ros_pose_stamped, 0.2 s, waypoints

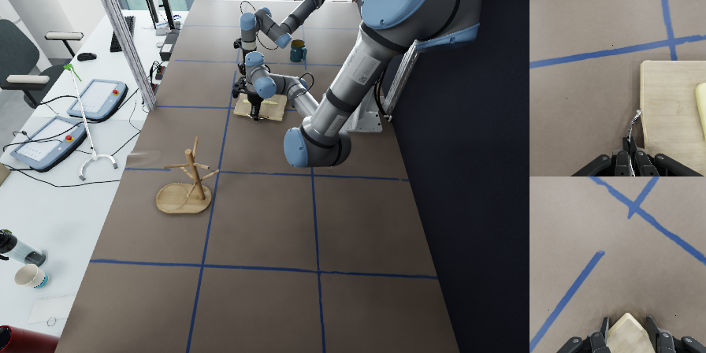R 507 -263 10, -1 -1 -100, -81 -59 1, 56. L 458 88 28, 0 1 -100, -16 -99 -1, 6. Camera 379 1117 999, 2 -58 -82, -100 -4 0
right_pose: {position: {x: 0.5068, y: -0.2626, z: 0.0105}, orientation: {x: 0.891, y: -0.454, z: -0.001, w: 0.005}}
right_gripper: {position: 0.0560}
left_pose: {position: {x: 0.4576, y: 0.0875, z: 0.0279}, orientation: {x: -0.997, y: 0.080, z: 0.000, w: 0.004}}
left_gripper: {position: 0.0064}

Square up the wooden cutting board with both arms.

right_pose: {position: {x: 0.5036, y: -0.2557, z: 0.0147}, orientation: {x: 0.892, y: -0.453, z: -0.004, w: 0.000}}
right_gripper: {position: 0.0161}
left_gripper: {position: 0.0002}
